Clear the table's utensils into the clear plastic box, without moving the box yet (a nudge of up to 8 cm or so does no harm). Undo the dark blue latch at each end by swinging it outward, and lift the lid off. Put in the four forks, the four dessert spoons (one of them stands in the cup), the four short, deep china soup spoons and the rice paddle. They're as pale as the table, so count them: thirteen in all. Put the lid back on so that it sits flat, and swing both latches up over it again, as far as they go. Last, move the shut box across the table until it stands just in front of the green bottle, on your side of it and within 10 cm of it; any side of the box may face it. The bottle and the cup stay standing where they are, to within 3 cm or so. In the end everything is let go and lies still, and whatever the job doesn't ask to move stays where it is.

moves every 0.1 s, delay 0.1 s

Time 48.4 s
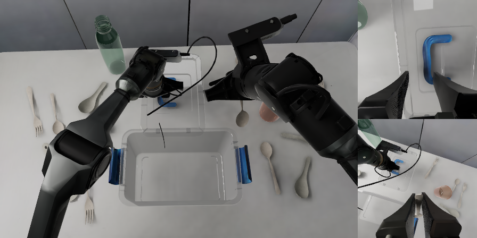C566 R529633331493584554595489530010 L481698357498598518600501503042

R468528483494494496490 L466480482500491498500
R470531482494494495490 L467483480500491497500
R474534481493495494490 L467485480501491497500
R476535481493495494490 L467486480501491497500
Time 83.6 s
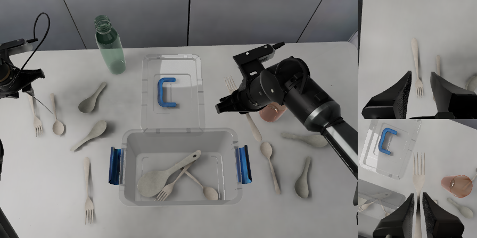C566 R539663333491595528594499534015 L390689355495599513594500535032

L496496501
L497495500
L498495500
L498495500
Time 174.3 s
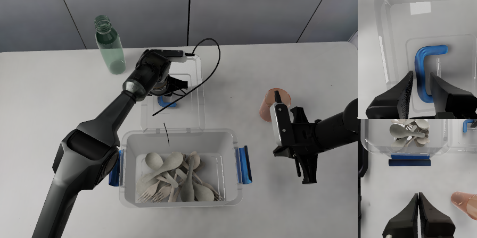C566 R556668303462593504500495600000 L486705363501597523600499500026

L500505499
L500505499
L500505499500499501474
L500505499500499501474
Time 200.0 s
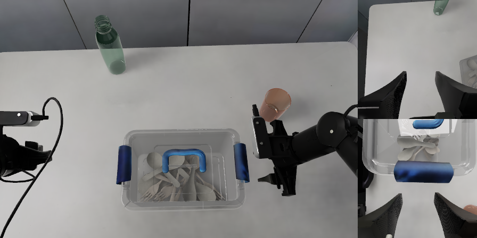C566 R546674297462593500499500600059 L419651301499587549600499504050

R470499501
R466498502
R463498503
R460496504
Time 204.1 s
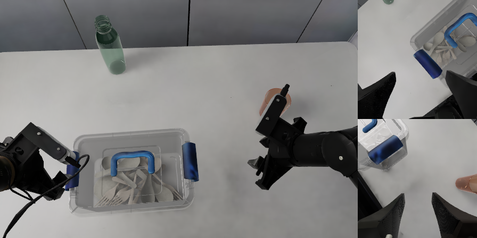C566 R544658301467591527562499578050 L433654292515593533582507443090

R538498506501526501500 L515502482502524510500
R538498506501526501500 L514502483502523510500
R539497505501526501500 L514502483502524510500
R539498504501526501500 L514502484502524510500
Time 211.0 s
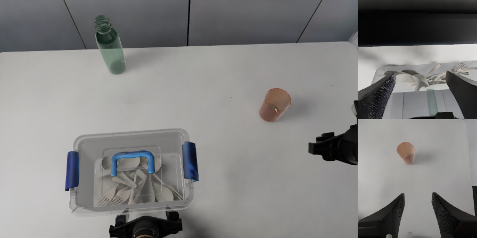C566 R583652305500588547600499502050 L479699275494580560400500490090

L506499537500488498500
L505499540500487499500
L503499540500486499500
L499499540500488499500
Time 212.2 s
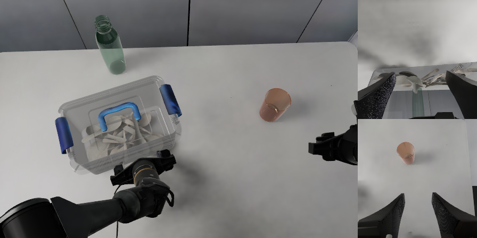C566 R583652305500588547600499502050 L473700309479580556406500466090

L490497541
L491497538
L493496536
L495496531
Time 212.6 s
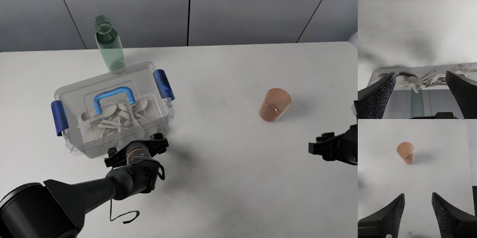C566 R583652305500588547600499502050 L469700320479580556406500466090

L496496528
L499497519
L501497513
L503497508
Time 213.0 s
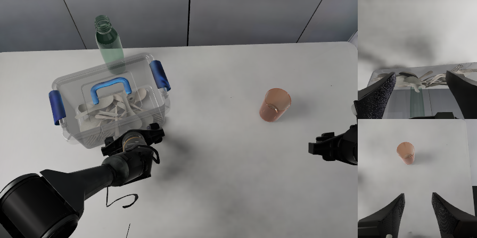C566 R583652305500588547600499502050 L466700326479580556406499466090

L504496507
L510482489
L516468471
L518450461
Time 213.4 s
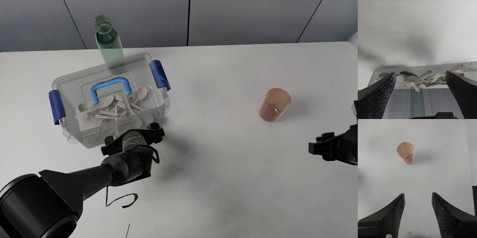C566 R583652305500588547600499502050 L467698325480580557406500467090

L515442457
L507457470
L503474482
L502489493
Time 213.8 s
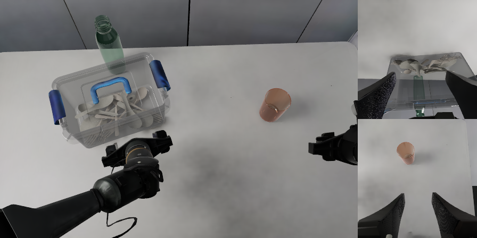C566 R583652305500588547600499502050 L472683314481580557405500468090

L502494497
L503495498
L503495499
L503495499
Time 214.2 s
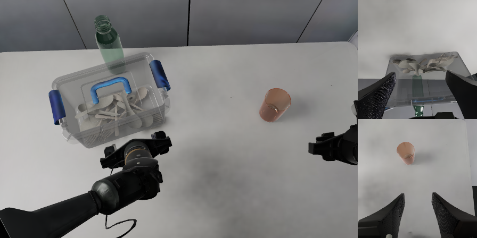C566 R583652305500588547600499502050 L471682313480580557406499467090

L503495499
L503496499
L502498499
hold
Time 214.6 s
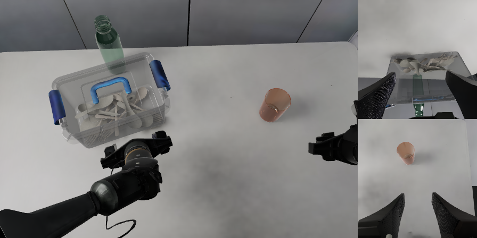C566 R583652305500588547600499502050 L472681313481580557406501467090

hold
hold
hold
hold
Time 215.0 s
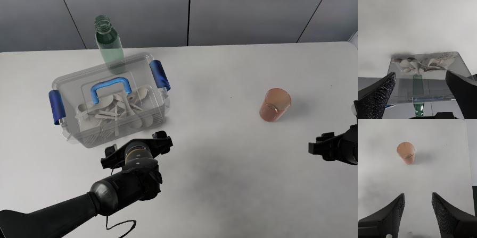C566 R583652305500588547600499502050 L472681313481580557406501467090

hold
hold
hold
hold
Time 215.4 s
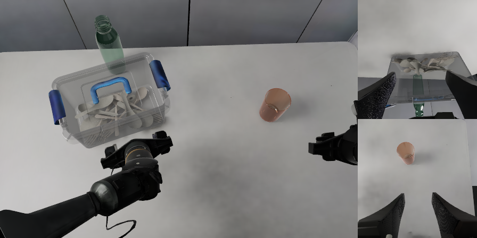C566 R583652305500588547600499502050 L472681313481580557406501467090

hold
hold
hold
hold
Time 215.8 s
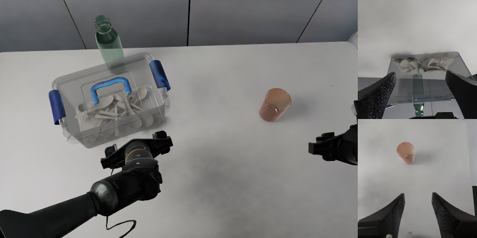C566 R583652305500588547600499502050 L472681313481580557406501467090

done
